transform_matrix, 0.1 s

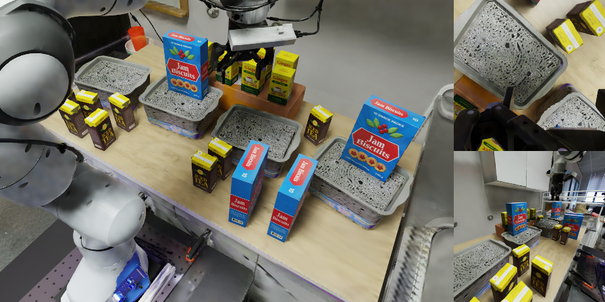R 449 -79 312, 0 3 -100, -71 70 2, 88. Camera -161 -398 790, 59 34 -73, 52 -85 2
matrix: -0.700 -0.714 -0.004 0.449 -0.714 0.699 0.026 -0.079 -0.016 0.021 -1.000 0.312; gripper: 0.088

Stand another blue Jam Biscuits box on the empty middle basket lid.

matrix: -0.798 -0.603 0.010 0.426 -0.603 0.798 0.000 -0.124 -0.008 -0.006 -1.000 0.302
